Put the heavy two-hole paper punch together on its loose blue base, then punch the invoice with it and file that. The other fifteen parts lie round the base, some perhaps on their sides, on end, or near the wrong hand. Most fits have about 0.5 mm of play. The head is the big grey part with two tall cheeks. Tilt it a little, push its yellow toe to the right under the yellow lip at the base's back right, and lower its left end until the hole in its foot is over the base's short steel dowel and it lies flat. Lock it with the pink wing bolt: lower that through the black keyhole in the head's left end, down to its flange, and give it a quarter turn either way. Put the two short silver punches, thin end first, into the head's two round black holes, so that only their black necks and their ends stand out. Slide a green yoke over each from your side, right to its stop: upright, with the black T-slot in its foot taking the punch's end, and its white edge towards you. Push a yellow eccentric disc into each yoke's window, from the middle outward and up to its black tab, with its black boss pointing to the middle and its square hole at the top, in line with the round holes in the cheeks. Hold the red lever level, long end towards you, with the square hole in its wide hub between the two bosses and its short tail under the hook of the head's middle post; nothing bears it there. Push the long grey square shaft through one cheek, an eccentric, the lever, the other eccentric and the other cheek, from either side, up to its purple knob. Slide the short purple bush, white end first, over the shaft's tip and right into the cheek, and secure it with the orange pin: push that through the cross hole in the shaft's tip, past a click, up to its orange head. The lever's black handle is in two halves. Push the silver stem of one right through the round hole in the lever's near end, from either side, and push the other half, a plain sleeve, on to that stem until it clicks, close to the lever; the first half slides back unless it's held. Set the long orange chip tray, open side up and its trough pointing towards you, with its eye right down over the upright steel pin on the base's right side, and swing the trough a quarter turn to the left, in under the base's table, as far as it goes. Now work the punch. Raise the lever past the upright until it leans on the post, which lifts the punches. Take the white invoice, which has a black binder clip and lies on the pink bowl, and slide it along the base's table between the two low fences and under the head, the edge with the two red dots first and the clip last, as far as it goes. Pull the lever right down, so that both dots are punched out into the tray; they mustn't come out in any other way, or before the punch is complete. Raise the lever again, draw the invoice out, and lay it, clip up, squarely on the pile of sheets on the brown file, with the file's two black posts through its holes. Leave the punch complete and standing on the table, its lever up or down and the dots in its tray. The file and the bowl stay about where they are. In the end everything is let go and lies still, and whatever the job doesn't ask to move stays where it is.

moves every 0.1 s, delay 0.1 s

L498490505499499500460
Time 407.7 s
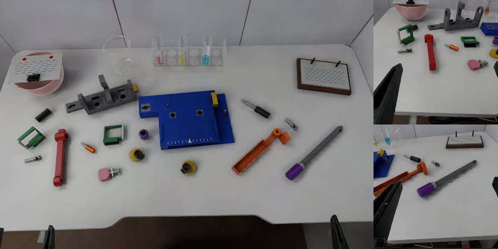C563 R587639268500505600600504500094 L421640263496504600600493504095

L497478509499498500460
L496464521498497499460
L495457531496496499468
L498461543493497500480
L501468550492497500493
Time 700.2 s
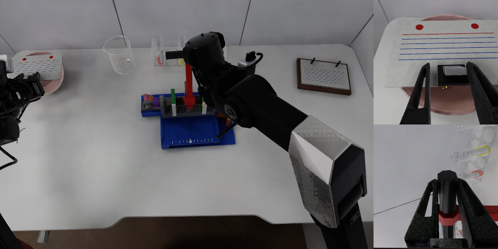C563 R511622361494543590503590457017 L387654368490535593599500511026

L504500501500501500485
L504500501500501500491
L503500501500501500491
L503499501500501500491
L503499501
L503499501
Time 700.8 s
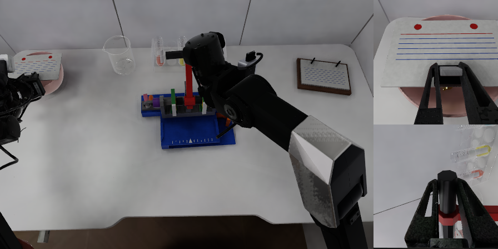C563 R511622361494543590503590457017 L387654368490535593599500511020

hold
hold
hold
hold
L500493500
L500487499
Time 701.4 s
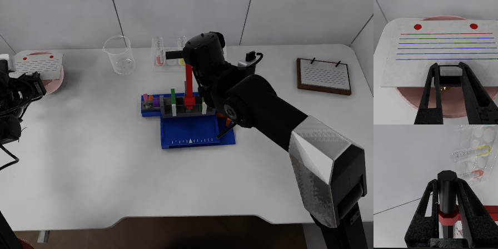C563 R511622361494543590503590457017 L388654368490535593599500510020

L508483488
L516480478
L524482471
L526483469
L526486469
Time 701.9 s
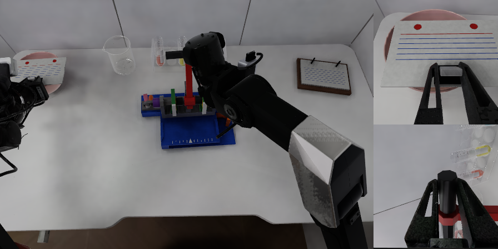C563 R511622361494543590503590457017 L395650359491537592599500510020

L526487469
L527488469
L527489470
L527489470
L528489470
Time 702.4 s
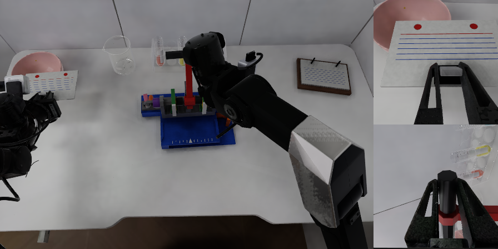C563 R511622361494543590503590457017 L407649345490537592599500511020

L528490470
L529490470
L529491470
L530491471
L531492471
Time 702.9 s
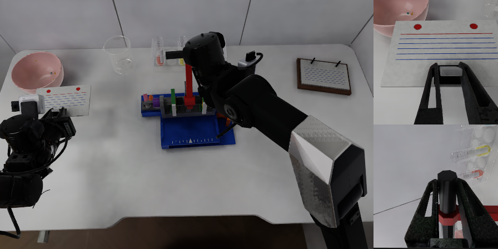C563 R511622361494543590503590457017 L419648332489537592599501512020

L532493471
L533494472502502499490
L534494473502503499490
L535496473501503500490
L535497473
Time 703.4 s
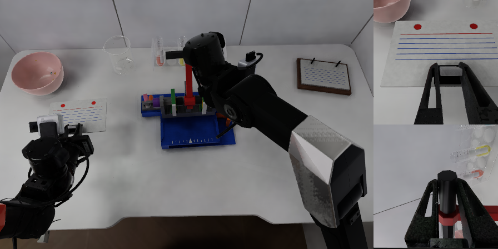C563 R511622361494543590503590457017 L433647320488536592599501512020

L537498475501503499490
L538498476501504499490
L538500476501504500490
L539502477501503500490
L541504479500503500490
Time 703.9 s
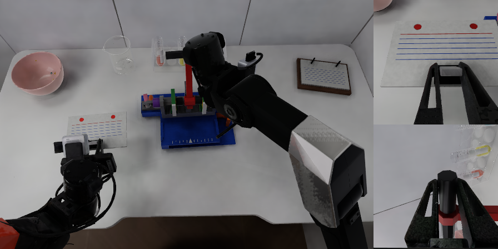C563 R511622361494543590503590457017 L447646310488534593599500513020

L542506480499504500490
L542507482499504501490
L542508483500504501490
L541509484500503501490
L541512486499503501490
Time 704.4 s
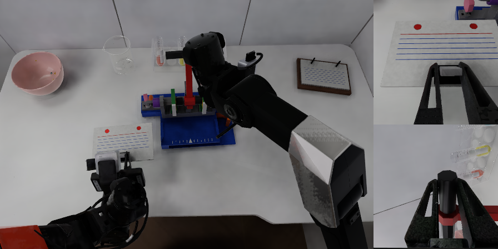C563 R511622361494543590503590457017 L465648303490534593599499511020

L541512488499503502490
L540513489499502502490
L540514491
L540515493
L540515494
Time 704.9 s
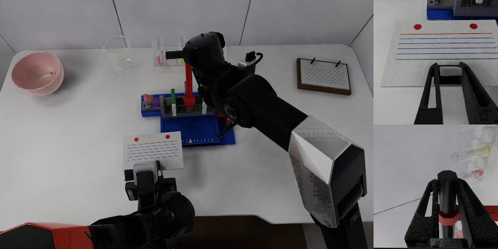C563 R511622361494543590503590457017 L483652300491535593599498510020

L539516495500501503490
L536516496
L530516497
L524514497
L518513499
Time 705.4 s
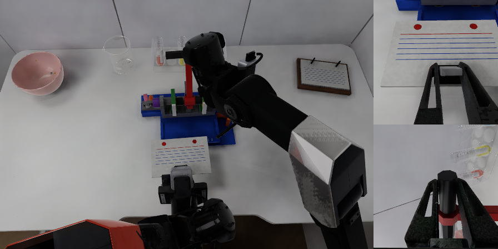C563 R511622361494543590503590457017 L499657299492535593600499509020

L514512501
L510510502
L508508502
L506507502
L504505501
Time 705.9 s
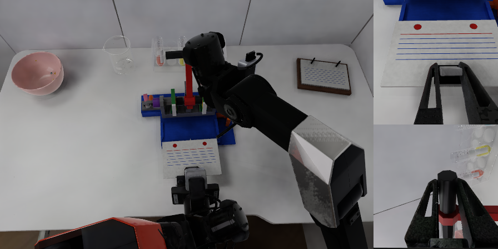C563 R511622361494543590503590457017 L504661299492535593600500509020

L501506502
L500506503
L498507504
L497505503
L497503503
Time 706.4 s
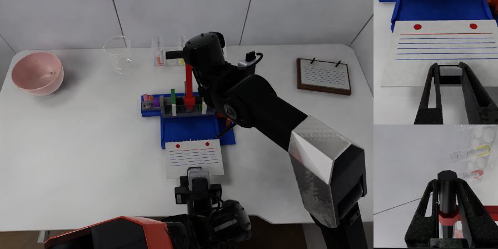C563 R511622361494543590503590457017 L505663300492535593600500508020

L498501503
L497501503
L497501502
L497500502
L498500502
hold
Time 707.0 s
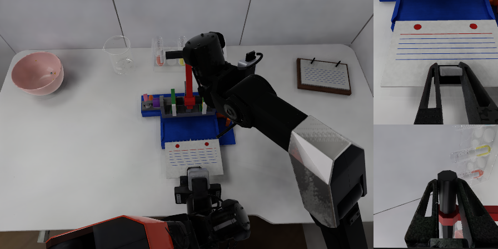C563 R511622361494543590503590457017 L505663300492535593600500509020

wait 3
L500501500
L500502501
L500504502
L500505503
L499504504
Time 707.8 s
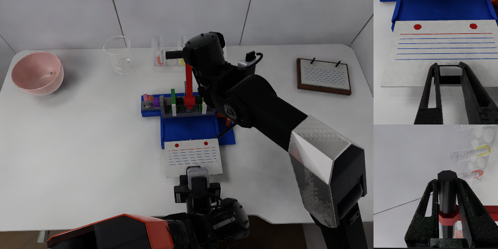C563 R511622361494543590503590457017 L505664301492534594600500509020

L499503506
L499501507
L500501508
L500501508
L500501508
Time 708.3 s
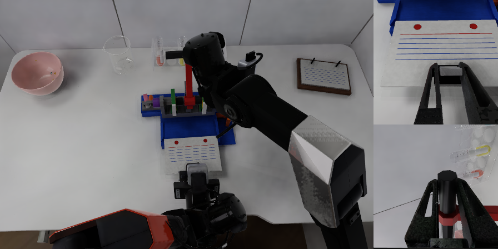C563 R511622361494543590503590457017 L504665304492534594600501509020

L499500508
L500500508
L500500508
L500500508
L500500508
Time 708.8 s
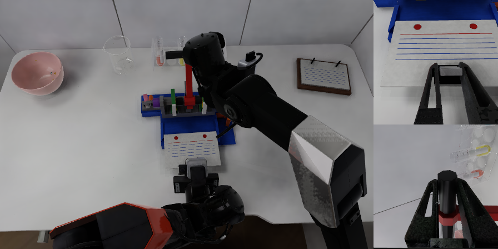C563 R511622361494543590503590457017 L504665307491534593600501509020

L500500508
L500501508
L500501509
L500501508
L499501508
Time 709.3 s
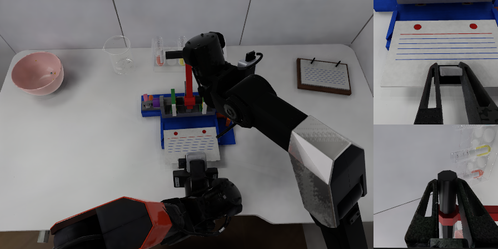C563 R511622361494543590503590457017 L504665311491534593600501509020

L500500508
L500501509
L500501509
L500501508
L500501508
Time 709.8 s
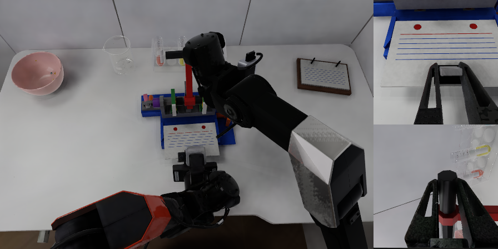C563 R511622361494543590503590457017 L503665314491535593600501509020

L500501508
L500501508
L500501508
L500501509
L500501509
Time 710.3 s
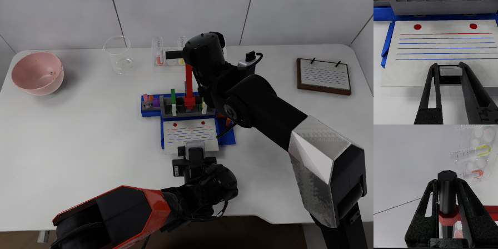C563 R511622361494543590503590457017 L503665318491535593600501509020

L500501509
L500501508
L500501508
L500501508
L500501509
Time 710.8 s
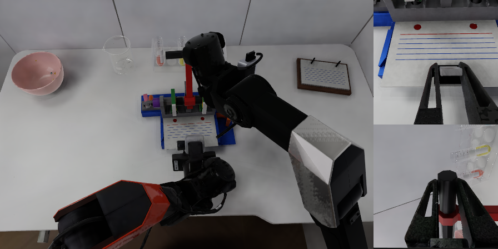C563 R511622361494543590503590457017 L503665321491535593600501509020

L499501509
L500501508
L500500508
L500500508
L500500509
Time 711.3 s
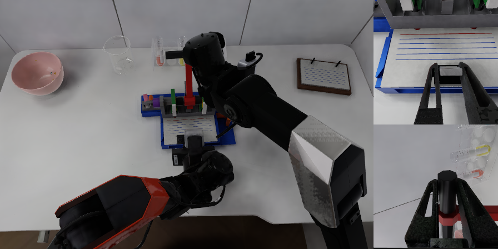C563 R511622361494543590503590457017 L503665325491535593600501509020

L500501507
L500501506
L500501503
L500501503
L500501503
L500501503
L500501503
L500500500
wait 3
L500500500500500500514
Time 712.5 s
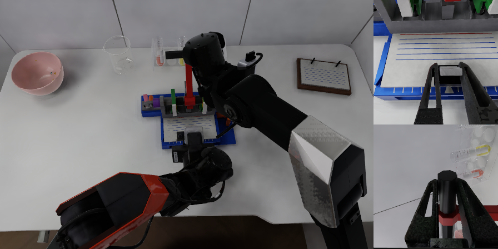C563 R511622361494543590503590457017 L502665326491535593600501509020

L500500500500500500510
L500500500500500500506
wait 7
L500498496
L500496492
R500498493498499500490 L501494486
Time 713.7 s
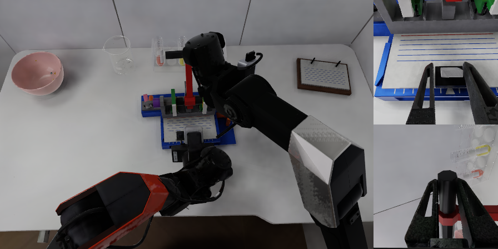C563 R511622361494543590503590457017 L502665326491535593600501509029

R500496487497499501490 L502491480
R502493477496499501490 L496490475
R502491470495499501490 L489489473
R501493468495499500490 L478489475
R500496470496499500490 L471489478
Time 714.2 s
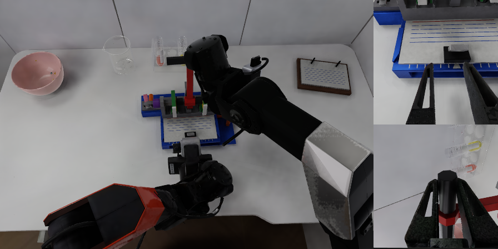C563 R512620351492549587503587451017 L498663316491536593600503509029

R500499477497499500490 L474489484
R502501477496499499490 L471491491
R502503475496500499490 L466493497
R501503477497500500490 L467496500
R500506476496499500490 L466497509
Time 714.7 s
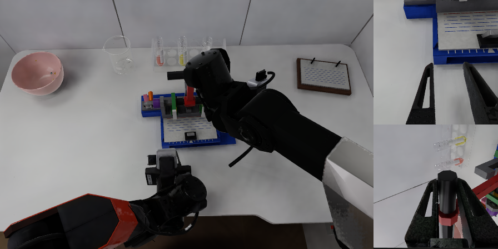C563 R513620341492553585503585447017 L485662311492535593600502508029

R502508475496500499490 L465499515
R502508478496500499490 L466501516
R501512476495499499490 L471502515500497500500
R502515473495499499490 L476502514
R502520470494499499490 L484502510
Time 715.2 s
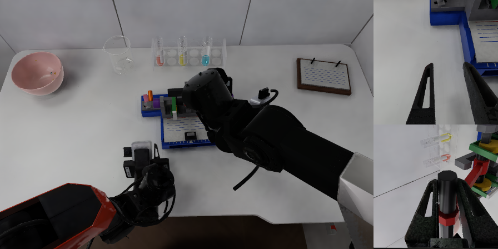C563 R514623330492557582503582443017 L473662316493535593600501507029

R502524471494499498490 L491501505
R502526474494500498490 L496501501
R502528476494500499490 L498500500
R502531479494499499490
R502533480494499498490
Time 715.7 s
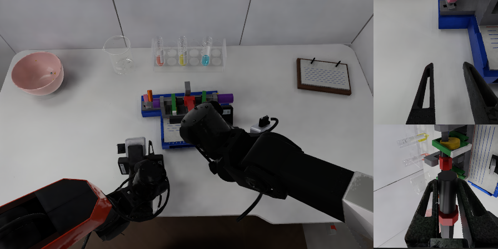C563 R514632320492562578502579438017 L471662317492535593600501509029

R501541481492499497490
R501547481490498495490
R501547482488497494490
R502552483487497493490
R502556483486497493490
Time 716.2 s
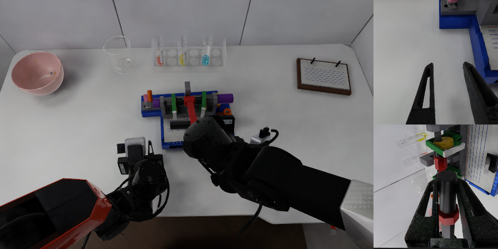C563 R515634318490559580497580440017 L471662317491535593600501509029

R502559483485497492490
R502562483484497491490
R503563484483497491490
R503565484483497490490
R503568484482497490490
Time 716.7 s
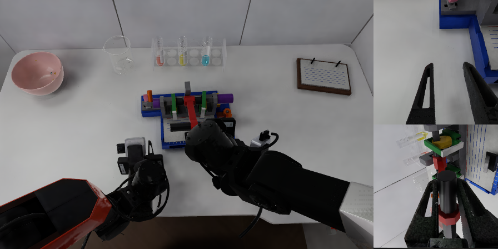C563 R514635318489558580495580441017 L471662317491535593600501509029

R503570484482497490490
R503572484481496489490
R503572484481496488490
R503571484481496488490
R502571483481496488490
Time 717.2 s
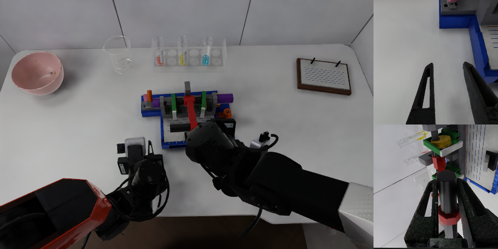C563 R514636318488558580494580441018 L471662317491535593600501509029

R502571483481496488490
R503571484481496488490
R503571484481496488490
R503570484481496488490
R503570484481496488490
R503571484481496488490
R502570484481496488490
R502570484481496488490
R503570484481496488490
R503570484482496488490
R500500500500500500490
hold
R500505498
R500508497
R501508498
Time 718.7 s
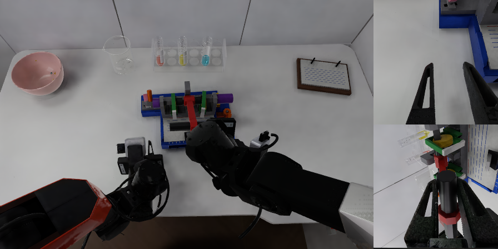C563 R514635318488557581493581442018 L471662317491535593600501509029

R501506500497499497490
R500504502497499496490
R500503502498499496490
R500502504498499496490
R500502504498499496490
R501500506498499496490
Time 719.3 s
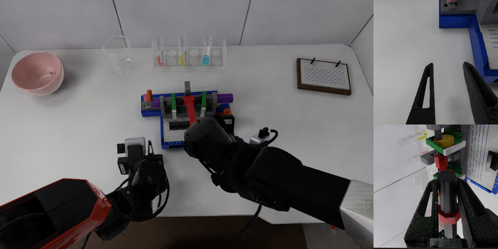C563 R514634319489559580497580440018 L471662317491535593600501509029

R501500506498499496490
R501499507499500496490
R501501505499500497490
R501501506499500497490
R502500507499500496490
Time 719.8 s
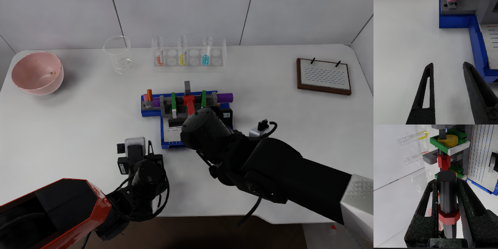C563 R514632321490561579501579439018 L471662317491535593600501509029

R502499508500500496490
R502500508499501496490
R502500508499501496490
R502501508
R501501509
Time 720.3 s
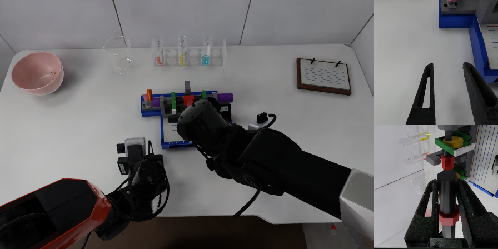C563 R513630323493562578505579439017 L471662317491535593600501509029

R501501509
R501500510501500498490
R501500510
R501501510
R502503507
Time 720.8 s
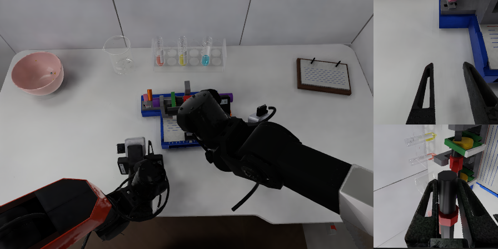C563 R513627326493560580505580440017 L471662317491535593600501509029

R502503507
R501503507500500498490
R502503509
R502503509
R502503509500501498490
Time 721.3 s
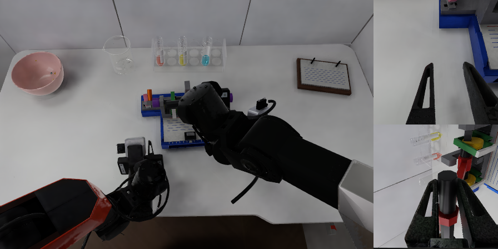C563 R513625329492559581505581442017 L471662317491535593600501509029

R502505506
R501505506
R502505508500500498490
R502504509
R502505508
